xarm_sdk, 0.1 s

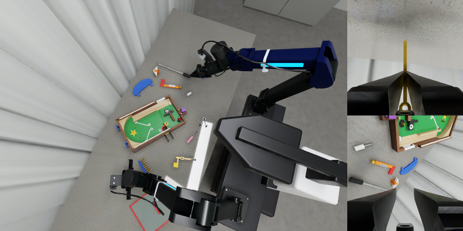R 371 -231 231, 69 23 -69, 45 61 65, 29. L 513 351 97, 71 30 -64, -39 92 0, 5. Camera 303 190 962, 11 -26 -96, -92 -39 0
right.set_servo_cartesian([371.2, -230.9, 231.1, 136.6, 18.2, 126.8])
right.set_gripper_position(298)
left.set_servo_cartesian([512.7, 351.2, 96.6, 179.8, 50.5, -157.2])
left.set_gripper_position(46)

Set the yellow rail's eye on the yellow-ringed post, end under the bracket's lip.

right.set_servo_cartesian([396.3, -165.2, 235.5, 135.7, 5.1, 137.6])
right.set_gripper_position(285)
left.set_servo_cartesian([495.3, 307.2, 115.9, 174.6, 51.3, -177.5])
left.set_gripper_position(0)
